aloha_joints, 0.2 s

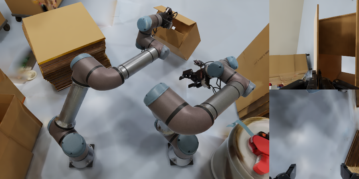R joints 38 -105 117 -75 -59 -43, 372 -338 254, 17 62 -77, 20 74 64, 87. L joints 44 -51 58 -169 -87 -90, 753 -274 469, 70 -65 -31, -22 22 -95, 4. Camera -335 -2 1211, 57 -2 -82, -2 -100 1
[0.765, -0.898, 1.018, -2.943, -1.526, -1.575, 0.05, 0.671, -1.838, 2.045, -1.304, -1.028, -0.755, 0.99]

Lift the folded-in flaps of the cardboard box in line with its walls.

[0.765, -0.898, 1.018, -2.943, -1.526, -1.575, 0.00, 0.671, -1.838, 2.045, -1.304, -1.028, -0.755, 0.99]
